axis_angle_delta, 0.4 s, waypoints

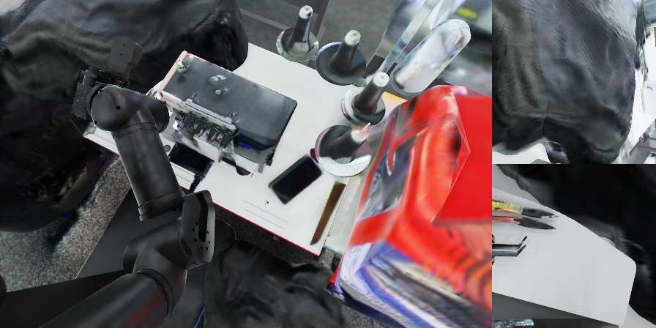R 427 48 137, 40 5 -91, 9 -100 -2, 9. L 363 334 307, 80 -20 -57, -26 -97 -2, 107. Camera 220 -345 783, 26 13 -96, 44 -90 0

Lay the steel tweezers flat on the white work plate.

right position: 1.3 0.0 -2.3; rotation: -0.99 -0.12 -0.01 0.6; gripper: 0.0
left gripper: 10.7
